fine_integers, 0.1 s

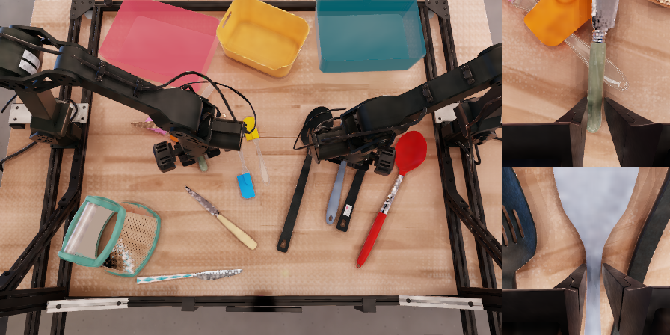R -62 -194 12, 0 -2 -100, -28 -96 2, 15. L -50 144 15, 0 2 -100, 34 -94 -2, 15. Camera -300 27 831, 27 0 -96, 0 -100 0
-6192,-19423,1234,30900,-4432,48,1482,-5019,14376,1538,-30779,-5312,21,1536

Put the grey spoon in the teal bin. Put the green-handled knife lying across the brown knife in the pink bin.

-6192,-19422,1234,30868,-4428,66,0,-5021,14302,1547,-30785,-5313,15,0
